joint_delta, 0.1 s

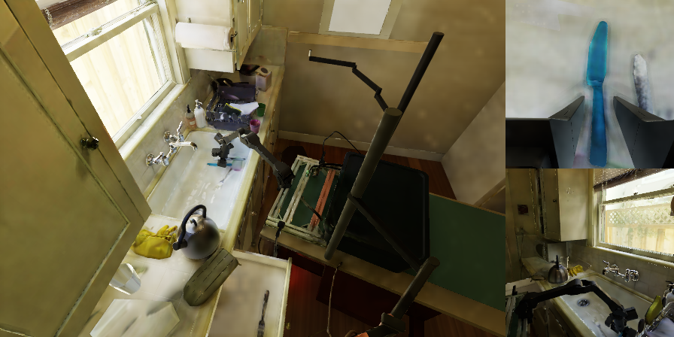R joints -21 164 118 -31 -14 -44, 518 -156 15, 29 15 -94, 41 -91 -2, 34. Camera -196 826 1250, 29 -61 -73, -90 -43 0

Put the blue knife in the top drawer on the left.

R502504505500501501466
